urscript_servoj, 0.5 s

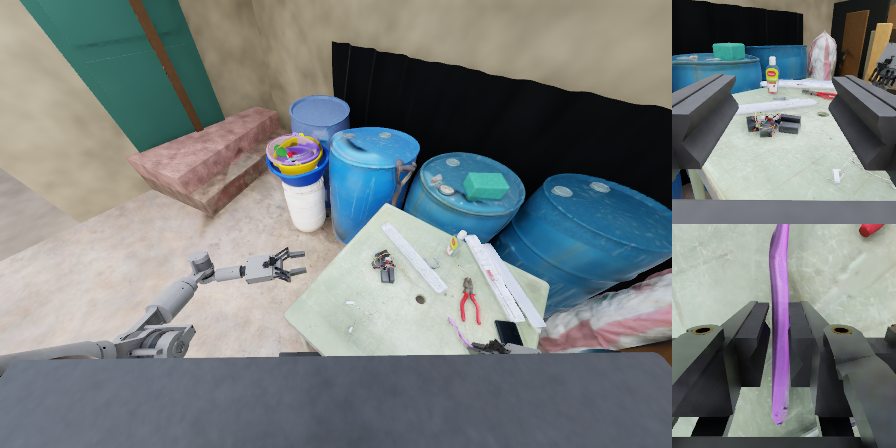R joints 50 -76 -77 -91 58 36 -52, 253 -496 45, 37 22 -90, 52 -85 0, 12. L joints 66 96 -111 -43 -90 79 116, 516 122 221, 16 -99 1, -99 -16 0, 57. Torso joints 68. Base. Camera 107 0 937, 64 0 -77, -1 -100 -1
servoj([0.8652, -1.3311, -1.3361, -1.5906, 1.0124, 0.6332, -0.9124]) # right
rq_move(214) # right
servoj([1.1447, 1.6685, -1.9364, -0.7522, -1.5790, 1.3756, 2.0279]) # left
rq_move(58) # left
set_torso([0.068])
set_base([0.000, 0.000, 0.0000])

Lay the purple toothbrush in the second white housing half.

servoj([0.9523, -1.2205, -1.2015, -1.5776, 1.0449, 0.7926, -0.7751]) # right
rq_move(255) # right
rq_move(54) # left
set_base([0.000, 0.000, -0.0003])
